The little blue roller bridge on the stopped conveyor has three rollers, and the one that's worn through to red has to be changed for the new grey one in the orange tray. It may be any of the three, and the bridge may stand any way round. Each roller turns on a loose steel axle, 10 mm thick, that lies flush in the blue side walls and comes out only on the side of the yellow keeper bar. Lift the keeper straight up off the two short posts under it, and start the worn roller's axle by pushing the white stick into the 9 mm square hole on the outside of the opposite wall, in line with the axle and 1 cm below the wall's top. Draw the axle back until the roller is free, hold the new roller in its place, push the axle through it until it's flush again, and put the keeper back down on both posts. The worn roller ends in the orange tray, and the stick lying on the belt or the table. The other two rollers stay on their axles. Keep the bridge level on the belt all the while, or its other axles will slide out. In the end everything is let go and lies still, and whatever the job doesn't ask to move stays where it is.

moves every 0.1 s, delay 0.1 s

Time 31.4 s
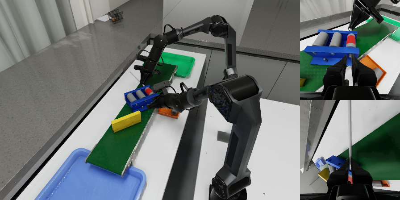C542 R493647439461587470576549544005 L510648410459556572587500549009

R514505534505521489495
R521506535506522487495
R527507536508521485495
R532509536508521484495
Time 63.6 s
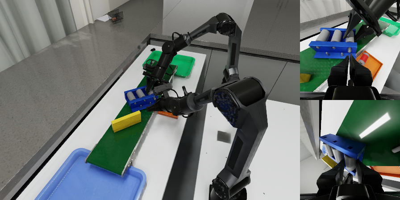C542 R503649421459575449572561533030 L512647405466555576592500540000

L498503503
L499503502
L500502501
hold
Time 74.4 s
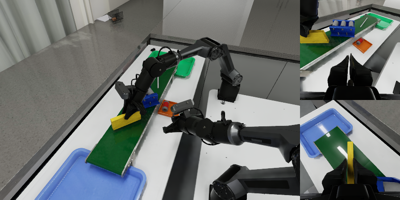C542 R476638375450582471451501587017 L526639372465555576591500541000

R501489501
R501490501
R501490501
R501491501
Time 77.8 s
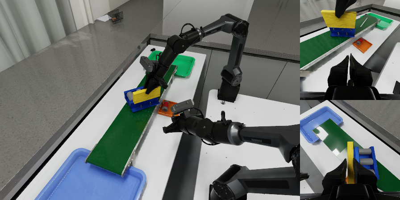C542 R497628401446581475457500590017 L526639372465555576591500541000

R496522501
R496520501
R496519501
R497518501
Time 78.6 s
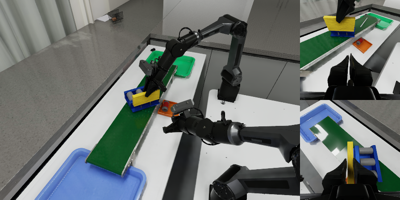C542 R497633402447581475458501591017 L526639372465555576591500541000

hold
hold
hold
R498504505499500500490
R497508509498499499490
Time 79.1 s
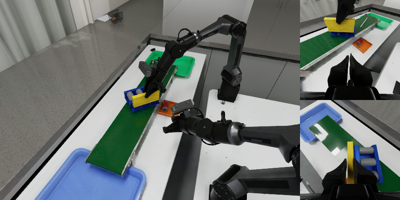C542 R496634402448581475458501591017 L526639372465555576591500541000

R497507508
R499505504
R500502500
hold
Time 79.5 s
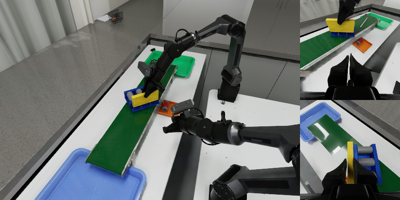C542 R496635404448581473457503590017 L526639372465555576591500541000

hold
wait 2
R501505500
R500508500
R500510500
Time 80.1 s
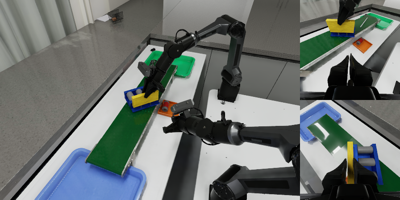C542 R496636404449581473457503590017 L526639372465555576591500541000

R500508500
R500507500
R500507500
R500508500
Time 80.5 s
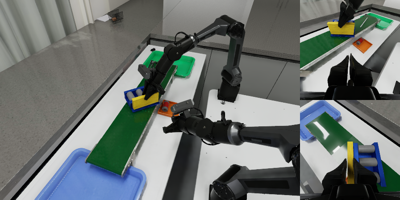C542 R496639404449581473457503590017 L526639372465555576591500541000

R500508500
R500505500
R500503500
hold
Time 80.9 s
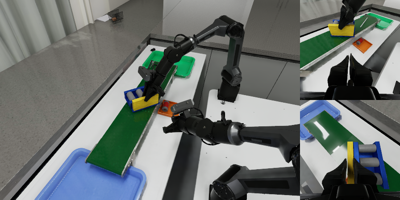C542 R496641404448581473457503590017 L526639372465555576591500541000

hold
hold
R501501500500500500524
R501501500500500500524
R501501500500500500517
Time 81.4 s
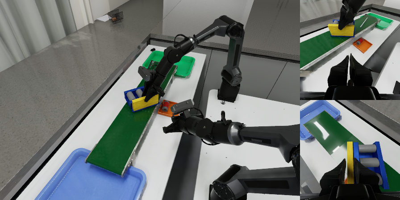C542 R496641404448581473457503590030 L526639372465555576591500541000

hold
hold
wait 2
R500488500 L500500500500500500540
R500475500 L500500500500500500540
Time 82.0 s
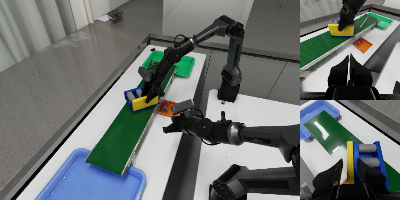C542 R496641404448581473457503590039 L526639372465555576591500541006

R506464502 L500500500500500500528
R512457505 L500500500500500500509
R514461506
R515468507
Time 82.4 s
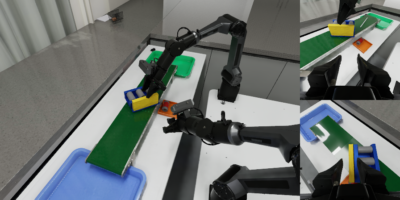C542 R497632404448581472457504590039 L526639372465555576591500541039

R515475508
R514480508
R512483507
R510487507
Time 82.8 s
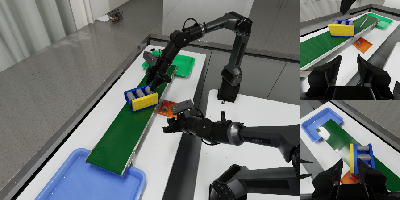C542 R502624405448580471456504590039 L526639372465555576591500541039

R507491506
R507493505
R507494505
R507493505
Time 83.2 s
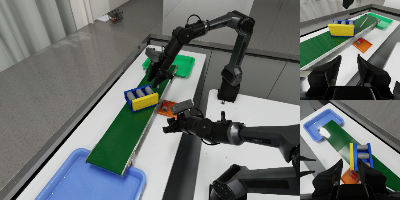C542 R503621406448580471456504590039 L526639372465555576591500541039

R508493505
R507495505
R505497505
R503499504
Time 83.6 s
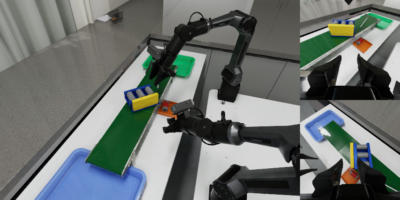C542 R505619407447580471456504590039 L526639372465555576591500541039

R502500504
R502500503
R502500503
R501500503
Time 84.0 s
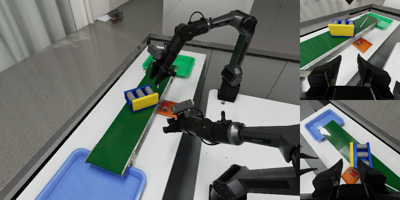C542 R506619407448580471456504590039 L526639372465555576591500541039

R501499502
hold
hold
hold
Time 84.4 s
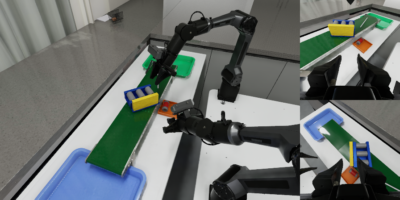C542 R506619408448581472457503590039 L526639372465555576591500541039

hold
hold
hold
hold
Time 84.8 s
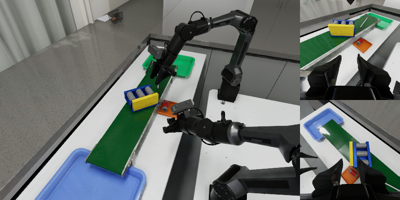C542 R506619408448581472457503590039 L526639372465555576591500541039

hold
hold
hold
hold
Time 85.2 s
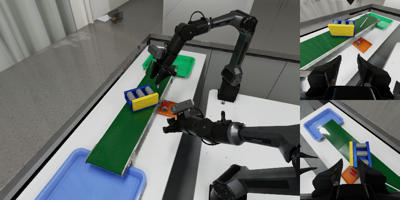C542 R506619408448581472457503590039 L526639372465555576591500541039

hold
hold
hold
hold
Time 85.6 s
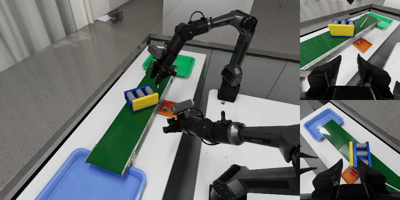C542 R506619408448581472457503590039 L526639372465555576591500541039

done
